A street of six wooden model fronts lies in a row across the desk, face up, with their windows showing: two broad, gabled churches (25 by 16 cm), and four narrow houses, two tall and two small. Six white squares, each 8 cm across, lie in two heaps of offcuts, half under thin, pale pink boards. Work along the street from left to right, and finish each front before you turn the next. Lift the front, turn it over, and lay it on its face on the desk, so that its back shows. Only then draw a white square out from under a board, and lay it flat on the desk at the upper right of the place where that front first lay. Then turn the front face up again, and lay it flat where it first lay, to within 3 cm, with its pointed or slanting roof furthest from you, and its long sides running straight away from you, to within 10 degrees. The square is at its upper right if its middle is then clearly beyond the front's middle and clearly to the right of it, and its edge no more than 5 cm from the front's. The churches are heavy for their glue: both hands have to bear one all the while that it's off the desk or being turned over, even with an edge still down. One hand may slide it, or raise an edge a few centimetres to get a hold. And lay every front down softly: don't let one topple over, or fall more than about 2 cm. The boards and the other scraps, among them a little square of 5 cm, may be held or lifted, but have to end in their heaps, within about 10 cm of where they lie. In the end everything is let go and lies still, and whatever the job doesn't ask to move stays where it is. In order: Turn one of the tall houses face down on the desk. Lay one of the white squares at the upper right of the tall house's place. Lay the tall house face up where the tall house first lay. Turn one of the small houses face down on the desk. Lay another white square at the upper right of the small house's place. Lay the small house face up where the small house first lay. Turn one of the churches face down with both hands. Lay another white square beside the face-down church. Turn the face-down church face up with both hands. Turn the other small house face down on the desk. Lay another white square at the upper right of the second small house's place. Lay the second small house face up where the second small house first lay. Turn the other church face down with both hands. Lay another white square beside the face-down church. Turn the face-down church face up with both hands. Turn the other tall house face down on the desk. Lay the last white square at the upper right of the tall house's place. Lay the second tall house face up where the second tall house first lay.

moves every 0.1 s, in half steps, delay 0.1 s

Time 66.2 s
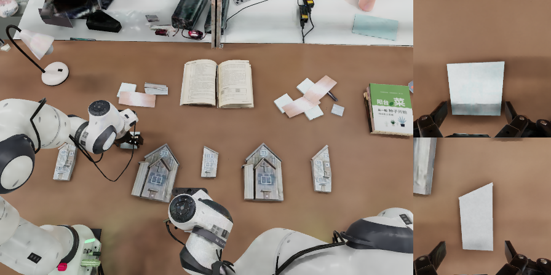C568 R482771273500600500600500500087e575640236 L409785355500600500600500495087e384627291

L497424497
L495476491
L497520497
L501508503
L501494503
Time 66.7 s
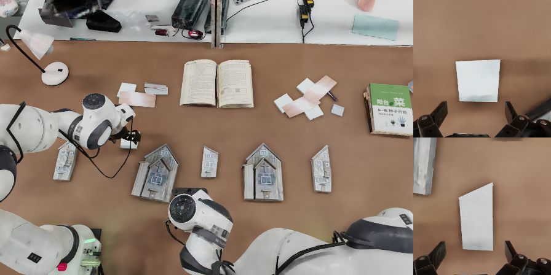C568 R482771273500600500600500500087e575640236 L409775355500600500600500495087e380623283

L499496497
hold
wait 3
R499522502
R498544504500498500500
R495558502
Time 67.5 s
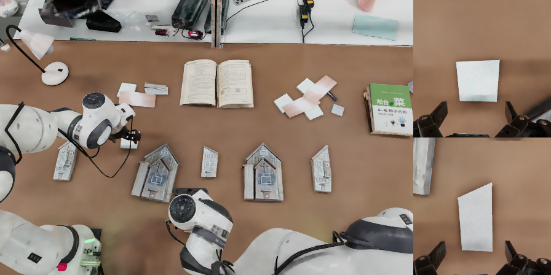C568 R482773273501600500600499501087e575641236 L409775355500600500600500495087e380623283

R493554501
R494536498
R496528500
R496522500
R496518500
